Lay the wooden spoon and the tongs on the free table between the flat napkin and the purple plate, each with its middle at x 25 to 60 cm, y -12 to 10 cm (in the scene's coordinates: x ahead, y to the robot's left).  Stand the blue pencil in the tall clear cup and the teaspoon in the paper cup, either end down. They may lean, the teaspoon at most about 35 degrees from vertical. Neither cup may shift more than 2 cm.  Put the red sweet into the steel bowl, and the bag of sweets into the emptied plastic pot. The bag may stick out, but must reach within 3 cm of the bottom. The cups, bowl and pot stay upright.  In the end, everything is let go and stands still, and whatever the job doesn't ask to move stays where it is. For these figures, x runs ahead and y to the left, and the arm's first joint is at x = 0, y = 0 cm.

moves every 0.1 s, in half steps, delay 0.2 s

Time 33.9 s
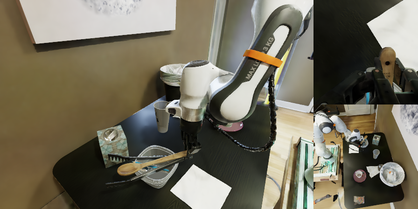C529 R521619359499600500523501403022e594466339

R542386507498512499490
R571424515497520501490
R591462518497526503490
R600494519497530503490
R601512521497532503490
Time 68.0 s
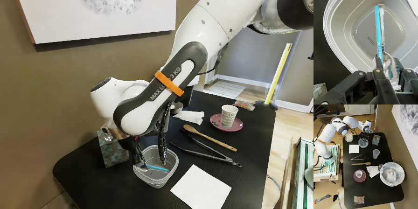C529 R477626353526596505521499402020e561498341

R496508505
R499504504
hold
hold
hold
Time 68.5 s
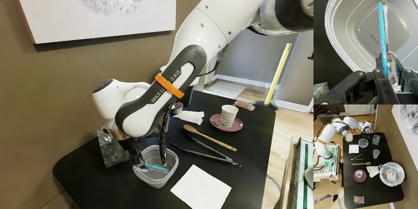C529 R476628354524597505521500402020e561499341

hold
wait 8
R501498498500500500480
R501498498500500500480
R501498498500500500483
R501498498500500500493
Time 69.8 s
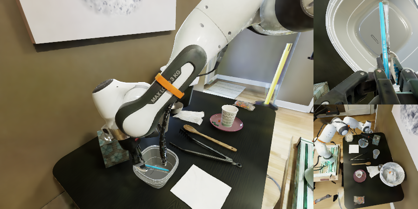C529 R476628354524597505522500402017e561499341

R501498498500500500494
R501498498500500500494
R501498498500500500494
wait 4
R501482498
R501468498
R503434499
R505408498
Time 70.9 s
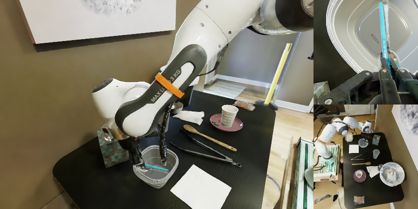C529 R476627354524597505522500402007e561498341

R513376505
R519358511
R533360537495502509494
R546372561491504520494
R560392587488506528494
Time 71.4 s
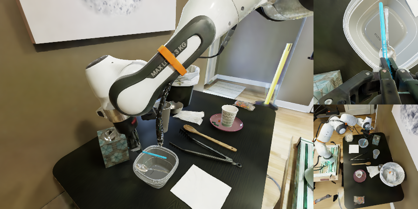C529 R474609357522597508523503403007e567489340

R568406601489506532494
R569414603490506535494
R567418598490506535494
R562416594490506535494
R558414593492506535494
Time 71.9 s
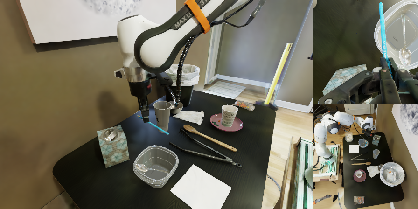C529 R482588377504600503519502402007e584474343

R555412596491506537494
R552412597493504538494
R551412601493504536494
R548412602493504536494
R542430596494504534494
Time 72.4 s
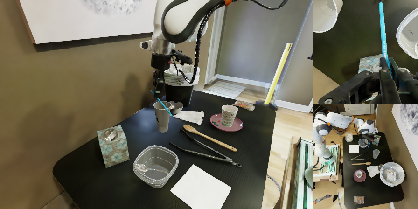C529 R492572398482598499515501401007e600465343

R535446587496504530494
R530460581496504528494
R515478552497502520494
R512496549496502518494
R508508548496500518494
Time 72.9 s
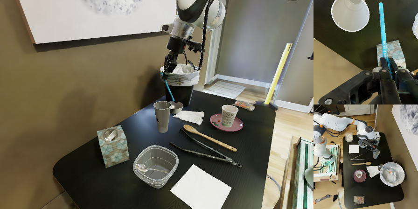C529 R501560415465594497512501401007e609462342

R508514550498500518494
R507516551498502516494
R503516546497502514494
R497514537498502512494
R492512533499500510494
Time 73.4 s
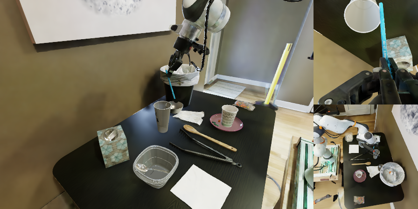C529 R506561424456589496510501401007e610462344

R490510528499500510494
R490510528499500510494
R490510528499500510494
R490510528499500508494
R491508526499500508494
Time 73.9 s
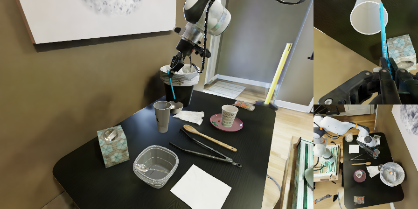C529 R508563428452587495510500400007e610462346

R486506522498500506494
R485504518
R482502515
R482500515
R482500515
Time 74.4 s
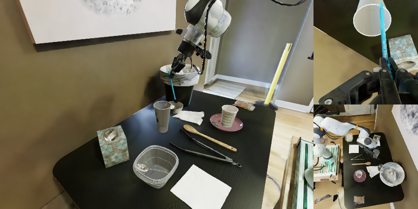C529 R509564430450587495510500400007e609463347

R482500515
R482500515
R485500512
R491500507
R495498502
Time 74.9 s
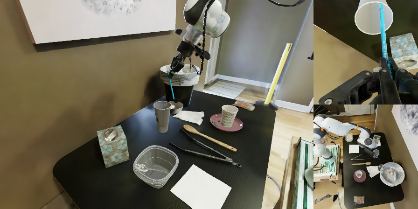C529 R508564431449586495510500400007e609463348

hold
R500496494
R503498492
R503498492
R503498492
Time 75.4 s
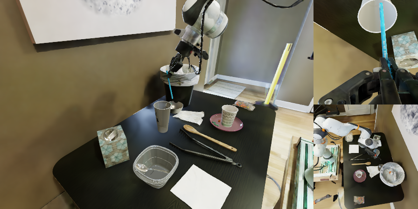C529 R506564433449586495510500400007e608464349

R504498495
R504498495
R503498497
R503498497
R503498497
